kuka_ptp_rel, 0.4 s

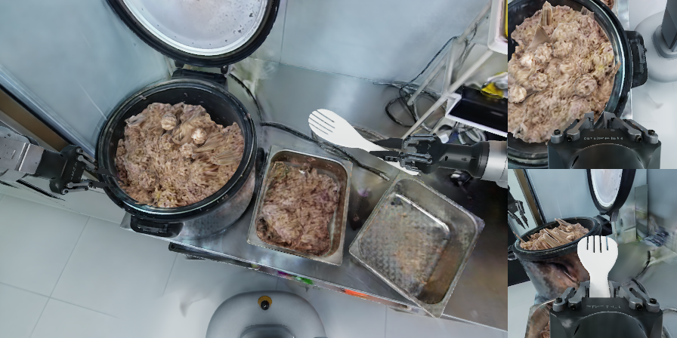R joints -138 -3 97 104 78 -21 -49, 464 -234 329, 39 82 -42, 84 -50 -19, 31. L joints 71 26 -33 -101 -39 -6 73, 412 358 312, 14 -31 -94, -94 27 -23, 17. Camera 180 52 876, 40 -1 -91, -4 -100 0

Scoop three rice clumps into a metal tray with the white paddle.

R: PTP_REL {A1 14.21, A2 -22.22, A3 -12.19, A4 -3.31, A5 12.85, A6 -3.52, A7 5.00}
R: GRIP(0.0)
L: GRIP(16.1)
